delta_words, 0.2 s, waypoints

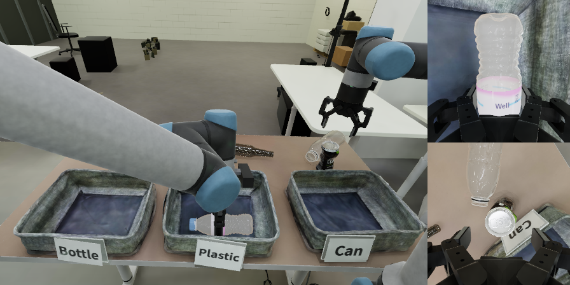R 421 360 619, 0 100 -1, 75 -1 -66, 78. L 24 510 361, 1 95 -31, 2 -31 -95, 53. Camera 552, 1 56 83, 100 -2 0

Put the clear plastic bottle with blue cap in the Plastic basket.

R right 0 L left 1 down 4 near 2 tipaway 0 close 40
